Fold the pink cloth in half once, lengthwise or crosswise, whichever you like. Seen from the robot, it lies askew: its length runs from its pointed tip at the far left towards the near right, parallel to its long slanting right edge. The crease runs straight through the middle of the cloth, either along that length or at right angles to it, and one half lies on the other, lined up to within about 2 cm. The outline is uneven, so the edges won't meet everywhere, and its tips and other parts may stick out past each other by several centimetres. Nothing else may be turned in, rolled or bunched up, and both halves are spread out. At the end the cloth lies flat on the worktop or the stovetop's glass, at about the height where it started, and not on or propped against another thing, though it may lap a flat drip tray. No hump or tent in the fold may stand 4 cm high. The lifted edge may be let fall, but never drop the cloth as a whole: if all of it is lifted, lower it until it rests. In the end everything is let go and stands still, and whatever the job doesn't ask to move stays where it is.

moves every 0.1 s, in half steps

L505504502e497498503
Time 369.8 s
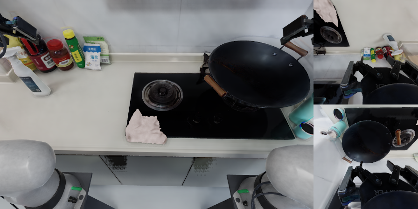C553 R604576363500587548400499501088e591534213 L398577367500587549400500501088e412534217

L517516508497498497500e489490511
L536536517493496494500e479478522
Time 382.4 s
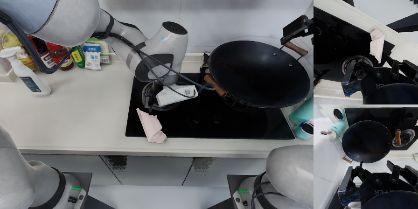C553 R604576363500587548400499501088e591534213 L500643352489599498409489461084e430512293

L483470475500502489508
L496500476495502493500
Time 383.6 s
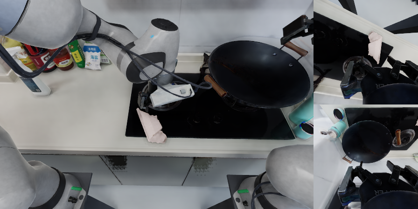C553 R604576363500587548400499501088e591534213 L499641349494600497408493462088e426510289

hold
hold
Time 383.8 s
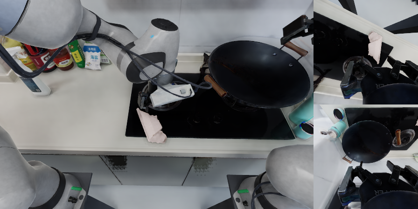C553 R604576363500587548400499501088e591534213 L499641349494600497408493462088e426510289

hold
hold
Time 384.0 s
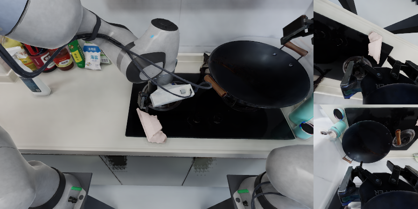C553 R604576363500587548400499501088e591534213 L499641349494600497408493462088e426510289

hold
hold
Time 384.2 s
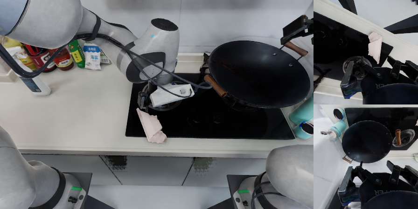C553 R604576363500587548400499501088e591534213 L499641349494600497408493462088e426510289

hold
hold
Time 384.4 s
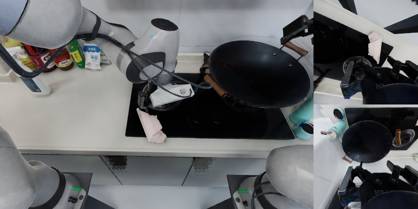C553 R604576363500587548400499501088e591534213 L499641349494600497408493462088e426510289

done
